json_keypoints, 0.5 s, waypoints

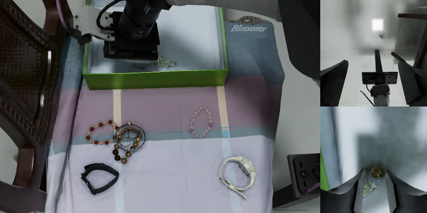R 259 -17 22, -3 32 -95, 100 8 -1, 35. L 277 440 300, 45 -2 -89, 0 -100 2, 87. Camera -115 -40 698, 36 -2 -93, -5 -100 0
{"right": {"points": [262.7, -56.0, 135.7, 231.6, -19.6, 22.3, 286.0, -15.2, 22.0]}, "left": {"points": [222.8, 441.9, 407.0, 276.7, 386.2, 300.9, 276.7, 493.2, 298.7]}}

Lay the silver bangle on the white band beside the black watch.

{"right": {"points": [263.0, -55.1, 194.1, 232.4, -18.8, 80.6, 285.9, -14.6, 80.3]}, "left": {"points": [222.6, 441.9, 407.1, 276.5, 386.1, 301.1, 276.6, 493.1, 298.9]}}
